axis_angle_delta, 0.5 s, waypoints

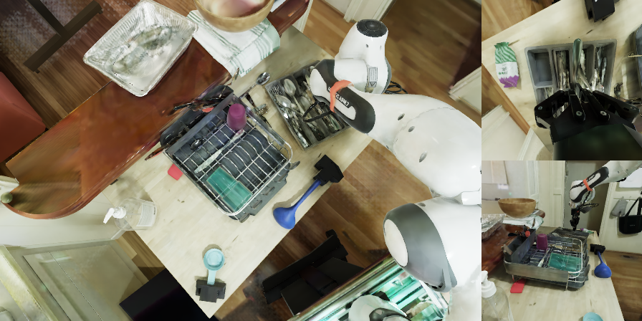R 668 -253 105, -5 2 -100, 12 99 1, 10. Camera 442 217 915, 23 -13 -97, -49 -87 0

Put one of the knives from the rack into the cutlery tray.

position: 2.2 -2.2 -4.1; rotation: -0.13 -0.42 0.90 6.3; gripper: 0.0
